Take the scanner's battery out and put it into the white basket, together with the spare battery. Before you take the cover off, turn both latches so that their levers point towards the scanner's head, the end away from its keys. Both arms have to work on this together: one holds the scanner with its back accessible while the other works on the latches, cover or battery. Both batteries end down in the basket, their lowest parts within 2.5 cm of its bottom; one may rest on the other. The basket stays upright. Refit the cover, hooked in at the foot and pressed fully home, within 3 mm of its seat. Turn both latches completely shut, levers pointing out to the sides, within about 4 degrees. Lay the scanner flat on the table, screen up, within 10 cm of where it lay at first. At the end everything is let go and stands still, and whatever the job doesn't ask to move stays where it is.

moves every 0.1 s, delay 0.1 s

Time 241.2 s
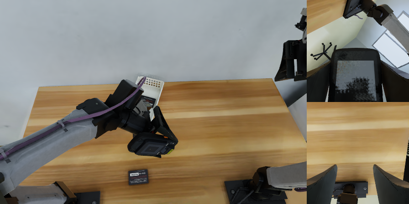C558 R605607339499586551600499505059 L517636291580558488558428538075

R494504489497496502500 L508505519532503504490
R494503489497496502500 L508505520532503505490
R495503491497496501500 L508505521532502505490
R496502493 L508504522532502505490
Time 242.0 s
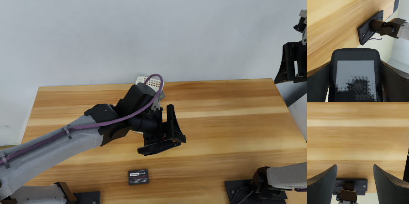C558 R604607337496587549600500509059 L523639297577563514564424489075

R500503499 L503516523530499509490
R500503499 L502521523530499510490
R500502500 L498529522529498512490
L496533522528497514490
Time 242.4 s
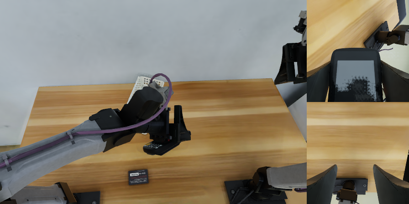C558 R604608337496588548600500509059 L527639302577557529564431465075

L496535522528496515490
L496536522528495515490
L494540522528494516490
L492543522527493517490
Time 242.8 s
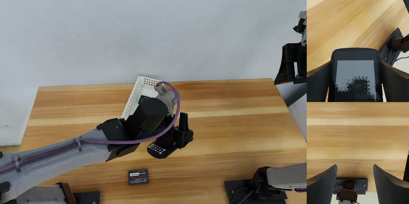C558 R604608337496588548600500509059 L530643305575550542566446447075

L490544522527492518490
L489544521527491518490
L487544520527490519490
L485545519527489519490
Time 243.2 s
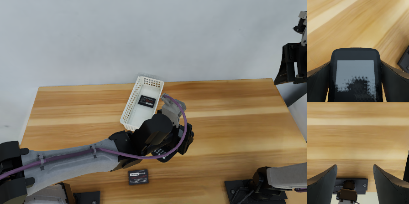C558 R604608337496588548600500509059 L532650308571542556570466437075

L483549517526488519490
L481553515524487520490
L478557512516488518490
L477555511510489515490
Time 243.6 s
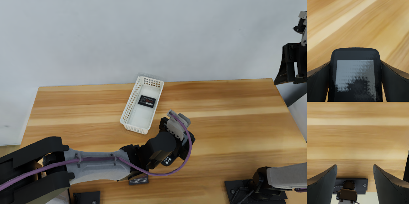C558 R604608337496588548600500509059 L534661310566532568574487434075

L477548511506491512490
L480540508504492510490
L482532506503493509490
L483528506503493508490
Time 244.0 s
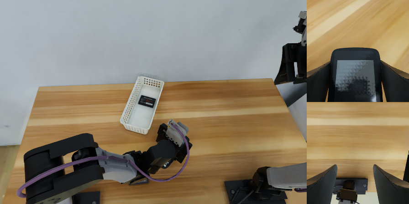C558 R604608337496588548600500509059 L533671311562533571576494436075

L483527505503494507490
L482527505503494508490
L482526504502494509490
L482524504502494508490
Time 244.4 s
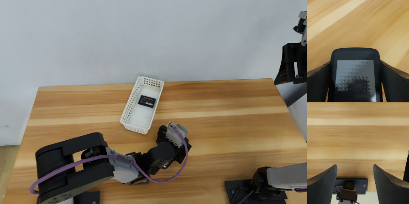C558 R604608337496588548600500509059 L533675312562533571577494436075

L483523505503494507490
L483523505503494507490
L482524504502494508490
L481523504502494508490
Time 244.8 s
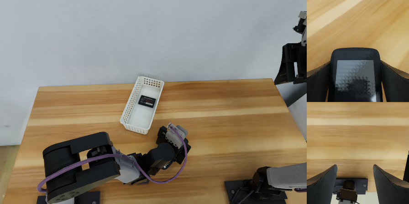C558 R604608337496588548600500509059 L533678312562532571577494436075

L482519504502494507490
L482518504502494507490
L482517504502494507490
L482516504503494507490
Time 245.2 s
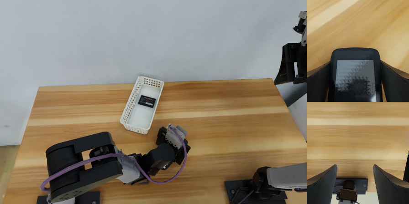C558 R604608337496588548600500509059 L533679312562533571577495436075

L482516504503494507490
L482517504502494508490
L485514504502495507490
L490507503502496504490
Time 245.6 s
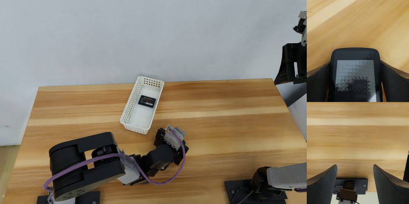C558 R604608337496588548600500509059 L530681312559534573578498438075

L494504502501497503490
L496503501
L497503501
L498503500
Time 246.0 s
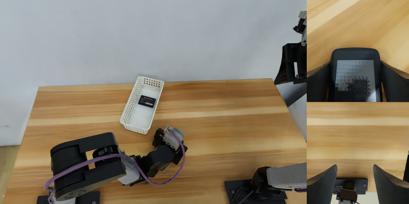C558 R604608337496588548600500509059 L529682313557534575580500440075

L498503500
L498503500
L499503500
L499503500
L499503500
L499502500
L499502500
L499502500
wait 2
L500501500500500500514
L500501500500500500513
L500501500500500500511
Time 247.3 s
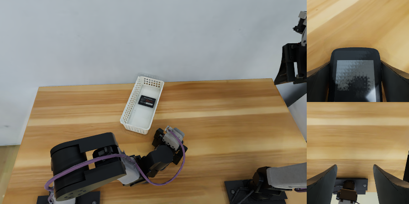C558 R604608337496588548600500509059 L528682313556534576580501440080

L502500499
L502500498
L502500498
L502500498
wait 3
L501493499
L501486499
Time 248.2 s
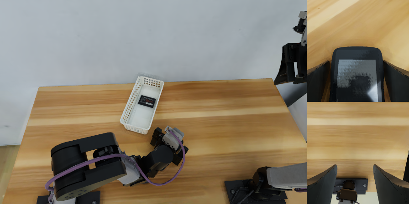C558 R604608337496588548600500509059 L528682313555534576581501441086

L501474500
L502463500
L504452502501501496500
L508443503503500494500
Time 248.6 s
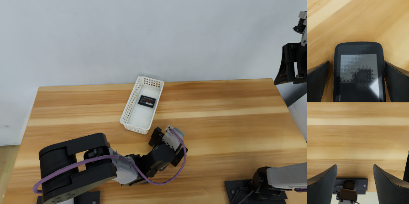C558 R604608337496588548600500509059 L526681311554541574580505440086

L501445494498507501500
L492450484494513509500
L488457476491519513500
L489462475489521513500
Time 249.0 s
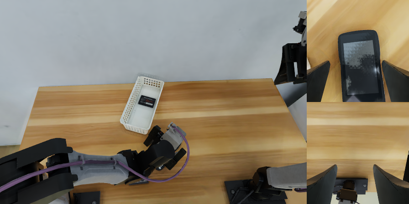C558 R604608337496588548600500509059 L519675305552557564572511432086

L489470474488522515500
L489473473488523515500
L489473472488524514500
L488474472487524515500
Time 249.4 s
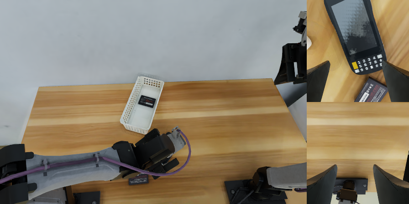C558 R604608337496588548600500509059 L508674293541582539552514416086

L488475473487524515500
L489477474487524515500
L491483477488522514500
L493488480490519512500
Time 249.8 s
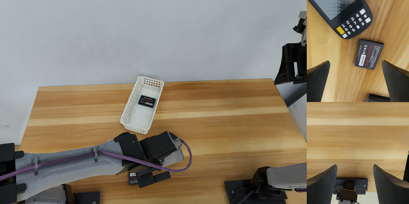C558 R604608337496588548600500509059 L498670283522597513528507404086

L499489486493515507500
L504489489496511503500
L507489495498507499500
L509488499500504497500
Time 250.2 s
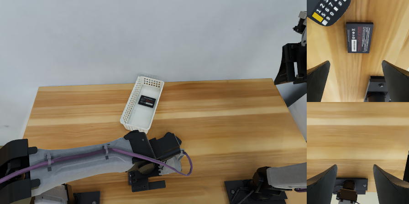C558 R604608337496588548600500509059 L493670277510600501514500401086

L510488501501502496500
L510488502501501496500
L510489502501501496500
L509489502502501496500
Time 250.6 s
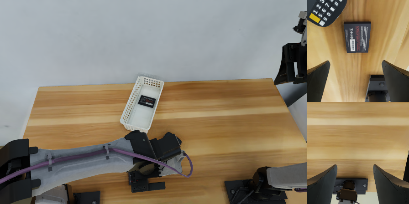C558 R604608337496588548600500509059 L494670277510600500512499401086

L507491501501501497500
L504494500
L503495501
L501497500
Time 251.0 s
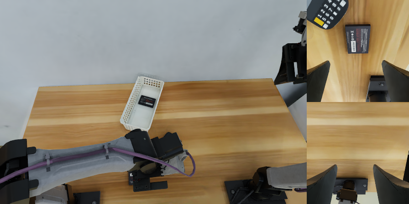C558 R604608337496588548600500509059 L496668278512599500511499401086

L500498500
L501498500
L501498500
L500498500
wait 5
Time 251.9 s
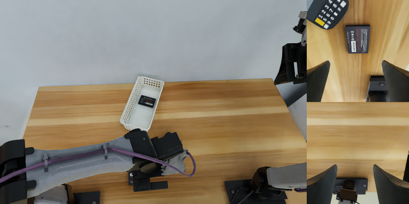C558 R604608337496588548600500509059 L496667278513599501511499401086

hold
L499508499500500500485
L499515498500500500485
L496522497500500500491
L492529495
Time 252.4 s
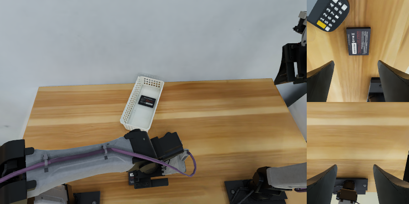C558 R604608337496588548600500509059 L497668278515599502511500401072

L490531494499499503500
L490531493499499503500
L490531494498499504500
L489530494498499505500
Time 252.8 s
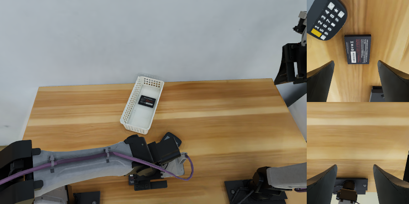C558 R604608337496588548600500509059 L497674277517598503510501400072

L489528495498498505500
L488524495498498506500
L489522495498498506500
L490523496498498505500
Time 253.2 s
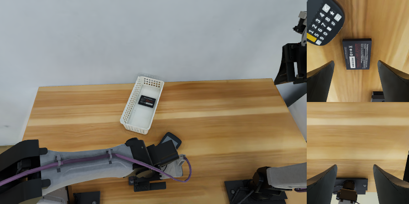C558 R604608337496588548600500509059 L497678277518598503510501400072

L489525495498498505500
L488525495497498506500
L488524495497498506500
L489521495498498506500
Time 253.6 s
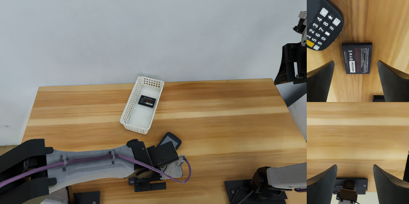C558 R604608337496588548600500509059 L497681277518598503510501400072

L488519495498498505500
L488517495498498505500
L488516495498498505500
L489515496498498505500
